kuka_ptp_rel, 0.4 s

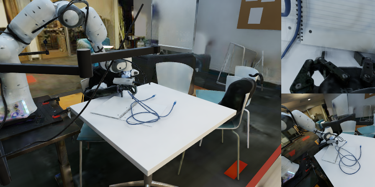R joints -22 49 14 -104 -20 154 -30, 641 -74 4, 6 3 -100, -55 83 -1, 79. Camera -108 -1094 534, 60 71 -37, 76 -65 -1

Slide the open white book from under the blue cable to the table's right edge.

PTP_REL {A1 -1.32, A2 -2.10, A3 0.03, A4 -4.64, A5 -1.58, A6 2.59, A7 -2.21}
GRIP(78.9)
